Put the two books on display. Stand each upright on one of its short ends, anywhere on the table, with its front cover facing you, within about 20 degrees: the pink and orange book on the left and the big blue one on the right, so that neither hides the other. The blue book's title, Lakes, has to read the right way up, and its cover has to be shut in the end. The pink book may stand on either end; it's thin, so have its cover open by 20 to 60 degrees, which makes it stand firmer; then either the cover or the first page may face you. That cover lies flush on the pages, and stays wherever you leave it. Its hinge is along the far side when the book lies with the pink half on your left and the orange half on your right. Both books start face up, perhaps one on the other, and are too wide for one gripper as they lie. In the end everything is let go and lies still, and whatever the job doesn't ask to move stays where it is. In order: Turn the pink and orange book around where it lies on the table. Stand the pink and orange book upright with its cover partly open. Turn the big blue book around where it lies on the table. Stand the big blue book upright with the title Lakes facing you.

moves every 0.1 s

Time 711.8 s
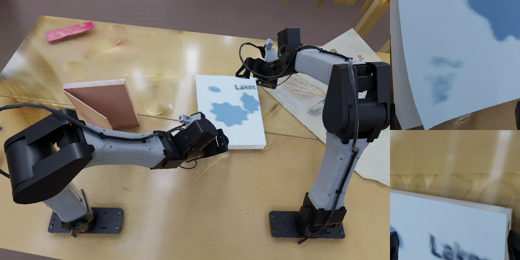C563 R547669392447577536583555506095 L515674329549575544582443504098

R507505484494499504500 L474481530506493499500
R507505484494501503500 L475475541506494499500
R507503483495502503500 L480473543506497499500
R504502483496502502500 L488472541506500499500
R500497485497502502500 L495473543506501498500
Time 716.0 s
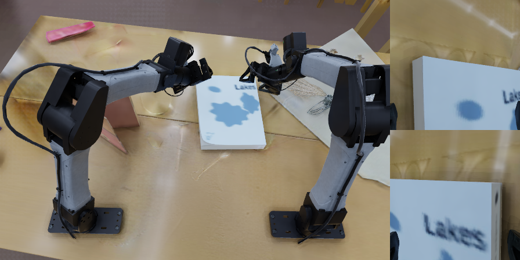C563 R550670387446577533582557501095 L504662387548570553582442501098

R504507511 L509523511
R504507513 L510526512
R501511511 L509531507
R498514506 L508526502
R497513504 L508516501
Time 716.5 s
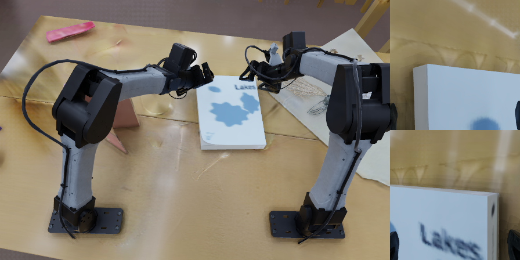C563 R550671389446577534582557501095 L506671390548570553582443502098

R494511503 L510511501
R492510502 L512509499
R488510501 L516509498
R486510499 L517507498
R488511499 L513506498
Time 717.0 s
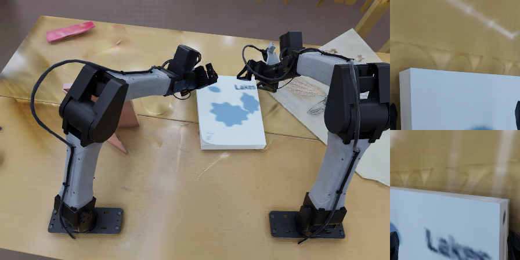C563 R548671390445576535582558502095 L510672391548569554582443499098

R490511498498500500500 L510505497498500499500
R490510497498499501500 L508505496498500498500
R487509496498498502500 L510505495498501498500
R485508495498497503500 L512504494498502497500
R485508495498496503500 L512504494498502497500
R485508495498496503500 L511504495498501497500
R485508495498496503500 L511504495498501497500
R485508495498497503500 L511504495498501497500
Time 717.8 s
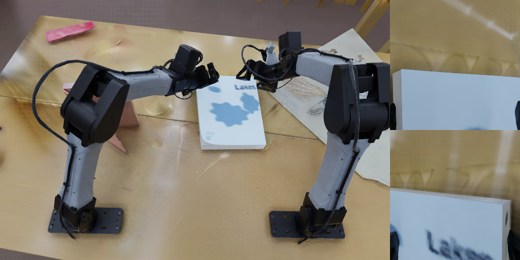C563 R548671391445576535582558501095 L511671391549568555582442500098

R485508495498497503500 L511504495498502498500
R485508495498496503500 L511504495498502498500
R485508495498496503500 L511504495498502498500
R486508495498496503500 L510504495498502498500
R486507495498497502500 L510503494499503498500
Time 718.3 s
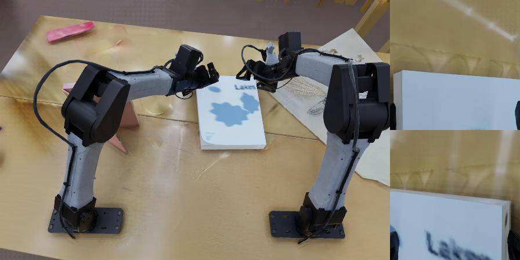C563 R548671391446576535582558501095 L511671392548569555582442501098

R486507495498497503500 L510502494499503497500
R487506495498497503500 L510502494499503497500
R487506494498496503500 L510502494499503498500
R487506494498496503500 L510502494499503498500
R487506494498496503500 L509502495499503498500
R487506494498497503500 L510502494499503498500
R487506494498497503500 L510502494499503498500
R487506494498496503500 L509502495499503498500
R487506494498496503500 L509502494499503498500
R487505494498496503500 L510502494499503498500
R481502493498495505500 L518496493500505495500
R475499492499493506500 L526489491501508492500
R473493493500492507500 L530480491503509491500
R470486494501492508500 L534472491505509489500
R470477493502492508500 L534462491505509489500
R470467493503492509500 L534452490506509489500
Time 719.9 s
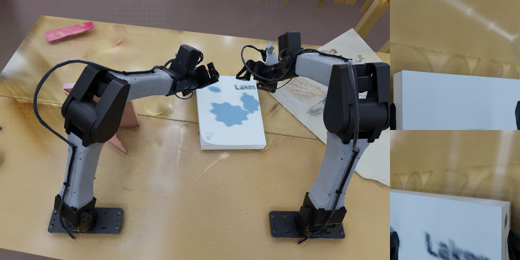C563 R548671391446576536582558501095 L511671392547569555582443501099

R470451490503492509500 L533436487506509489500
R470452490503492509500 L533437487506509489500
R471452490503493509500 L533437488507509488500
R472453492504493509500 L534437490508509487500
R472453493504493509500 L534437491509509486500
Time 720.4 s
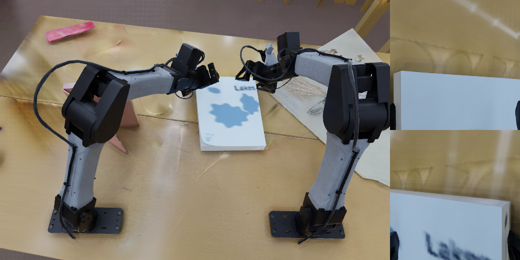C563 R547671390446577534582557501095 L510672391546571553583445503099

R472452494505493509500 L534437491509509486500
R472453494505493510500 L534437491509509486500
R472453494505493510500 L534437491509509486500
R472452494505493510500 L534437492509509486500
R472452494505493510500 L534437491509509486500
R472452494505493510500 L534437491509509486500
R472452494505493510500 L534437492509509486500
R472452494505493510500 L534437492509509486500
R472452494505493510500 L534437492509509486500
R500500500500500500500 L500500500500500500500
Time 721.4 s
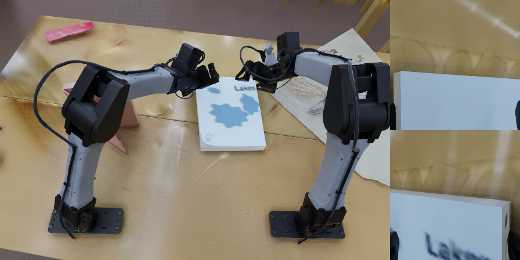C563 R547671390447577534582557500095 L510672391546572553583445503099

hold
R499498500 L502498499
R498498500 L502498499
R500499499 L500499498
R502501497 L497499497501500498500
R504502496500498501500 L495500495502500497500
R505503496 L494501495502500497500
R505503496 L494501495
R505505496 L493498497
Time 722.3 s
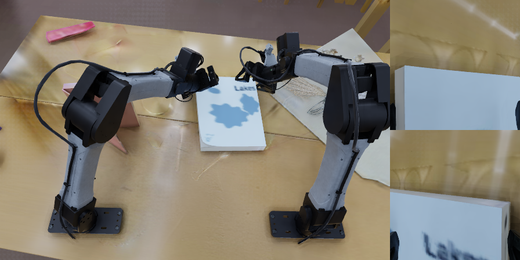C563 R547672390446577534582557502095 L510674390547570554582443502099

R505505496 L493496497
R505505496 L493496497
R505504496 L493496497
R505504496 L493496497
R505504496 L493495497
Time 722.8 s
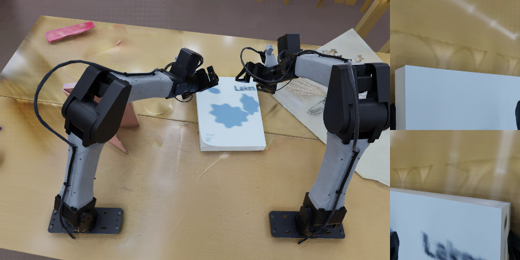C563 R547672390445576534582558503095 L510674390547570554582443502099

R505504496 L494496497
R504503497 L493496497
R504502498 L494495497
R504501498 L494496497
R504501498 L494496497
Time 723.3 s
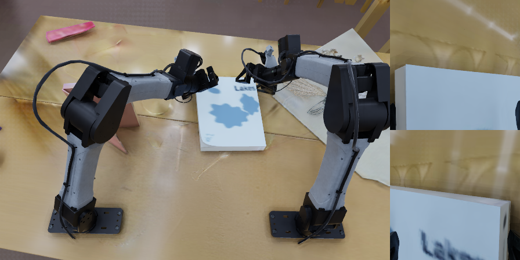C563 R547673389444576533581559504095 L510674390548569555581442501099

R504501498 L494496498
R504501499 L494497499
R503500500 L495497500
R503499502 L494497501
R503498504 L495497503
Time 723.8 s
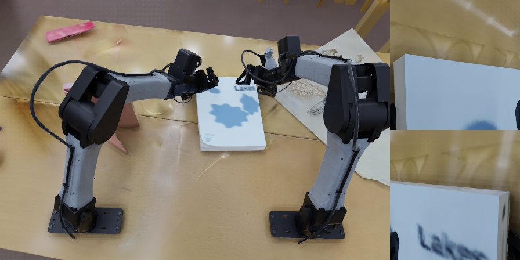C563 R547674387444577531581559502095 L510673388550570552581441501099

R503497506503502499500 L495498504
R503497506503502499500 L496499504
R503497506503501499500 L497500504
R503496506503501499500 L498499503
R502496505 L498499503
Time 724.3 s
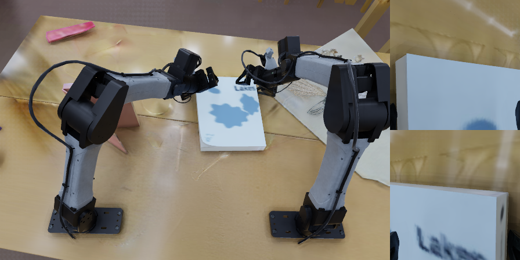C563 R547674388444577531581558501095 L510673388549570552581442502099

R501496504 L499499503
R501497503 L499499502
R501497502
R500497501
R500497501
R500497501
R500497501
R499497501
R500497501
R500497501
R500497501
R499497501
R496497502 L505500502
R492497503501500499500 L508500503
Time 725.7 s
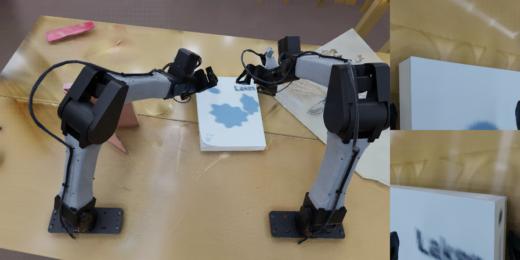C563 R548674388445577533582558502095 L510673388548570553582442502099

R493497504 L508500504
R491496503501499500500 L507501503500501499500
R490495501501498501500 L507505500500501499500
R488494501502497502500 L510503499500502498500
R486494500502497503500 L512501499500503498500
R485493500502496504500 L513500499501503497500
R485493500502496504500 L513500499501503497500
R485493500502496504500 L513500500501503497500
R485493500502496504500 L513500499501503497500
R485493500502496504500 L513500499501503497500
R485493500502496504500 L513500499501503497500
R486493500502497504500 L513500499501503497500
R486494500502497503500 L512500500501503497500
R486494500502497503500 L512500500501503497500
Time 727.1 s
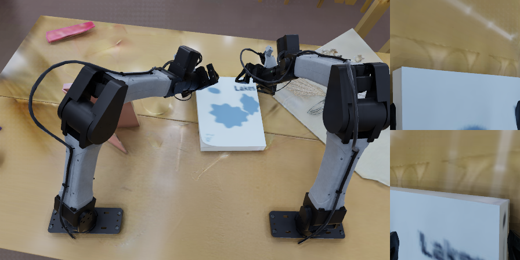C563 R547673389446577533582557501095 L510671390548569554581442501099

R487494500502497503500 L512500500501503497500
R487494500502497503500 L512499500501502497500
R487494500502496503500 L511499500501502497500
R487494500502497503500 L511500500501502497500
R487494500502497503500 L511500500501503497500
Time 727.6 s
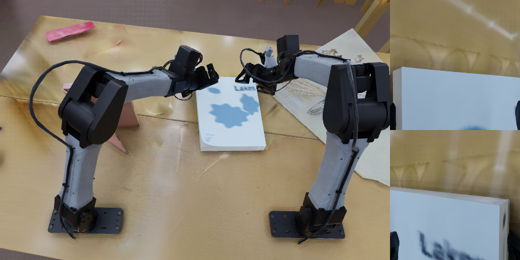C563 R547673389446577533582557501095 L510671390548569554581442502099

R487494500502497503500 L511499500501503497500
R487494500502496503500 L511499500501503497500
R487494500502497503500 L511499500502503497500
R487493500502496503500 L511499500502503497500
R487494500502497503500 L511499499502503497500
R481487500503495505500 L520487498504505494500
R475481500504493507500 L528474498506507490500
R470476500506492509500 L535464497508509488500
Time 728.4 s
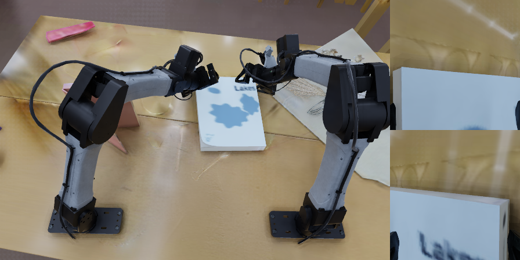C563 R547674389446577533582557501095 L510671390548569554582442502099

R471470499506492509500 L535459496508509488500
R471464498506492509500 L534454495508508488500
R471459497506492509500 L534448493508508488500
R472453496506492509500 L534442492508508488500
R472444494506493510500 L534434490508508488500
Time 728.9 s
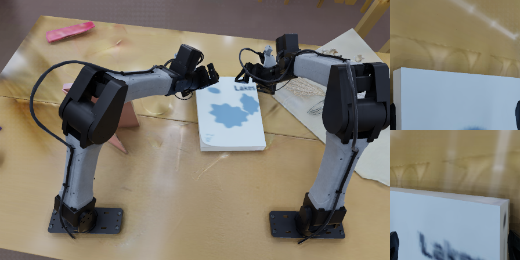C563 R547673389447578533583556501095 L510670390547570554582443502099

R472445494506493510500 L533436490508509487500
R471439493506493511500 L532430489508508487500
R471446494506492511500 L532436489508508487500
R471440492506493511500 L532430487508508487500
R472446492506493511500 L532434488508508487500
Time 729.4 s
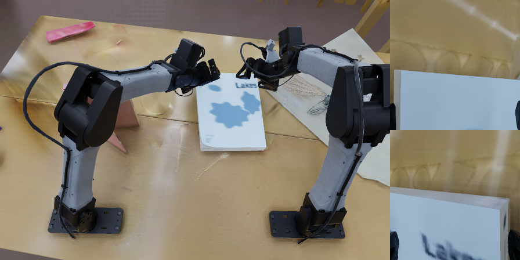C563 R547666388447578534583556501095 L511664389546570554583444502099

R472438490506493511500 L532426485508508487500
R472444491506493511500 L531432486507508486500
R472432487506493511500 L531421482507508486500
R472439488506493511500 L531428483507508486500
R472446490506493511500 L531435485507508486500
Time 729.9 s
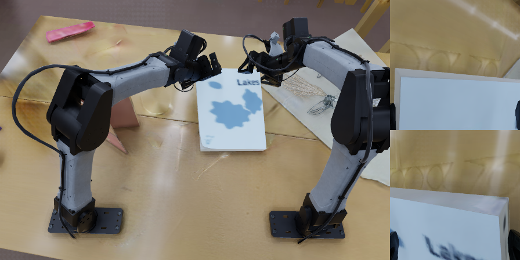C563 R547657386448578534583556500095 L511656387545571554584445502099

R473438486506493511500 L530427481508507486500
R473444488506493510500 L531433484508507486500
R473448489506493510500 L531436485508508486500
R474438483507494510500 L530427478507507485500
R474444485507493511500 L530433480507507485500
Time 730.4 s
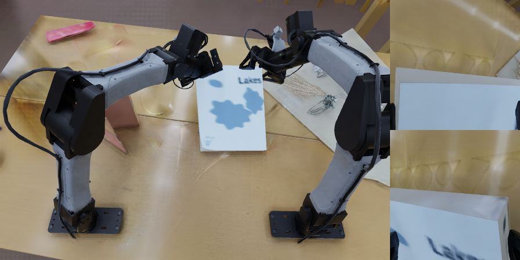C563 R547650384448578535583556499095 L511650385544571555584446503099

R474449487507493511500 L530436482507507485500
R475440482507494511500 L529428476507507485500
R475447485507493511500 L529435480507507485500
R476437474507494510500 L528426469508507485500
R475444478507494510500 L528433473507507485500
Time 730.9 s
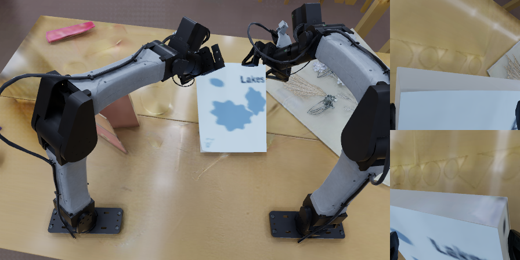C563 R547642379448578536583556499095 L511641380543571556584447503099

R477438470507494510500 L527427465507506485500
R477448477507494510500 L527437471506506485500
R480448467507494510500 L526435461506506485500
R482447459508495509500 L525434452506505485500
R482455465507495509500 L525441458506506485500
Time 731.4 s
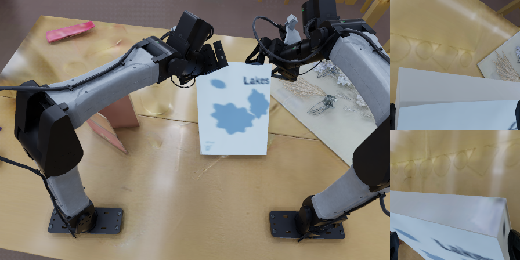C563 R547630369449577539583555499095 L511630371542570558585447502099

R483459461506495509500 L522447454505505486500
R484465462506495509500 L519456455504504487500
R485470464506496508500 L519461458504503487500
R486472458505496508500 L517465452503503488500
R488476455504497508500 L516469449502502488500
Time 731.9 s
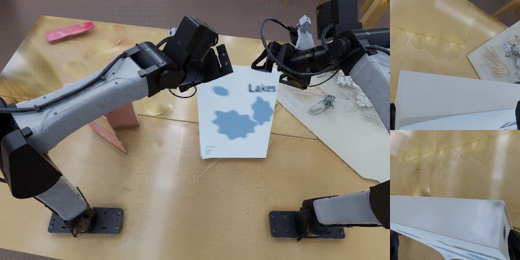C563 R548620356450575544583555501095 L512620358541566562585447501099

R489481460503497508500 L515474453501502489500
R490485458502497507500 L514478451499502489500
R492489457501498506500 L513482449499502489500
R492493467500498506500 L513487459498502489500
R493495465499498505500 L512489457498502490500
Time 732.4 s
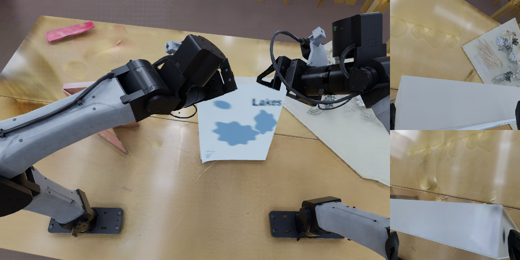C563 R548615341450572548583556504095 L512614342541564565585447500099

R494498468499499505500 L512493459497501491500
R495499474499499504500 L511494466497501491500
R495501475499499504500 L511496466497501491500
R496502480498500504500 L510498471497501490500
R497503482499500504500 L510498473497500491500
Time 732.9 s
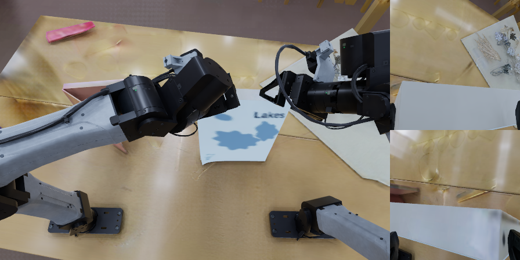C563 R548613331450571549583556505095 L512612332540563567585447500099

R497503486499500504500 L510499477496501491500
R497504490499500504500 L510500481496501491500
R497504493499500503500 L510500484497500491500
R497505494499501503500 L510500485497500491500
R498505494499501503500 L509500485497500492500
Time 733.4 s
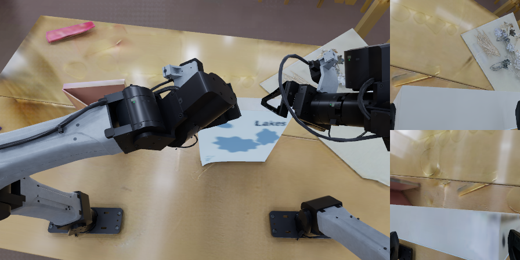C563 R548613325449571549583556505095 L512612326539563567585447500099

R498505495499501503500 L509500486497500491500
R498505496499501503500 L509500486497500491500
R498505499 L509500489497500491500
R498505502 L509500493497500491500
R498504505 L509499495497500491500
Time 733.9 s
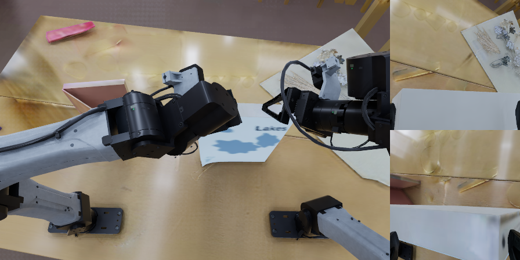C563 R548613322449570550582556505095 L512612323539563567585447500099

R498504505 L509500496497500492500
R498504505 L509499496497500492500
R498504506 L509500496497501492500
R498504506 L509499496497501492500
R498504505 L509499496497501492500
R498504505 L509499496497501492500
R498504505 L509499496497501492500
R498503505 L509499496497501492500
R498503505 L509499496497501492500
R498503505 L509499496497501492500
R498503505 L509499496497501492500
R498503505 L509499496497501492500
R498503504 L509500496497501492500
R498503504 L509500496497501492500
R498503505 L509499496497501492500
R498503505 L509500496497501492500
R502503505499502501500 L497500498498501493500
R506502506499503501500 L484500499498501494500
R516497507499503500500 L475495499498501495500
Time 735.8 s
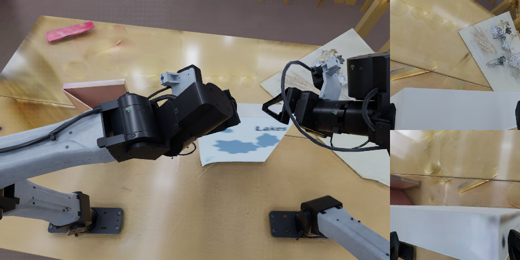C563 R548613322448570550582557504095 L511612322543562565582443499099

R526492508 L466491500498500497500
R530483516 L462485503
R533482521499503495500 L458486505499497505500
R529486524496502493500 L461488505499496509500
R527491525494502492500 L463487505499496510500
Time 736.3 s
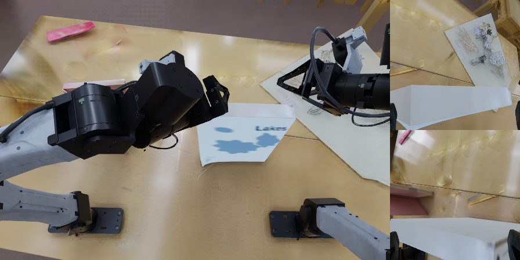C563 R553600331443564552578562508095 L506600321552557563575434497099

R524501515494503492500 L466497504499496511500
R521510505494505492500 L469509505499496512500
R520515495494506492500 L472517505498496513500
R520514495494507492500 L473517505499495512500
R520514497495507492500 L474515506499495511500
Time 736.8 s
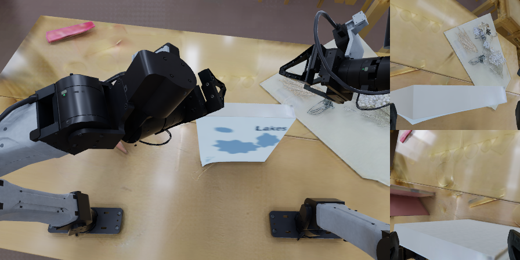C563 R554599334442565549577563509095 L504597320552558563577436497099

R520514498495507492500 L475514506499495510500
R519513499496507492500 L478512505500495509500
R515510499496505493500 L482510503500496507500
R510508500497504495500 L488508501500497505500
R506505501499502497500 L493508501500498504500
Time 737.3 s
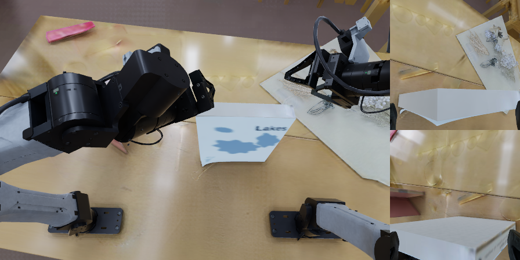C563 R558601333448570549581558503095 L499599321545562564581441500099

R503502502 L497506501
R502501502 L500503501
hold
hold
L502499501
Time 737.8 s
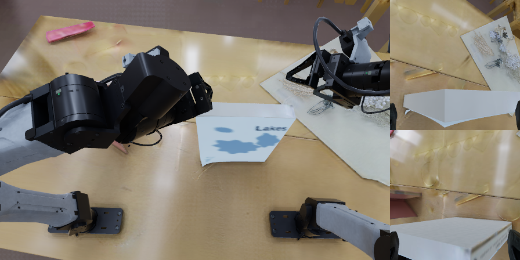C563 R559602333450570550582557502095 L498600321543563565582443501099

L502499500
L502499500
hold
hold
hold
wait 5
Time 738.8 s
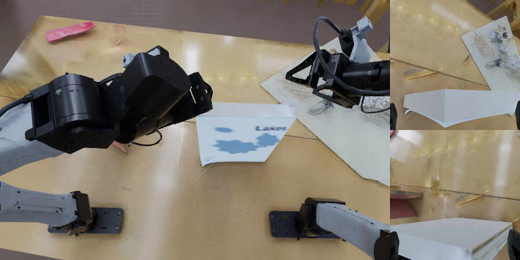C563 R559602333449570550582557503095 L498600322543563565582443501099

hold
hold
hold
hold
hold
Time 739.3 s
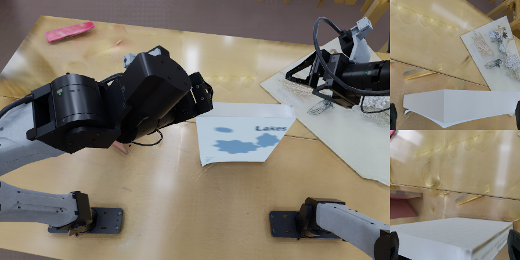C563 R559602333449570550582558503095 L498600322543563565582443501099

hold
hold
hold
hold
hold
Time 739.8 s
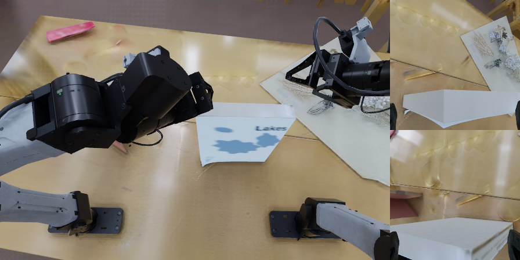C563 R559602333449570550582558503095 L498600322544563565582442501099

done
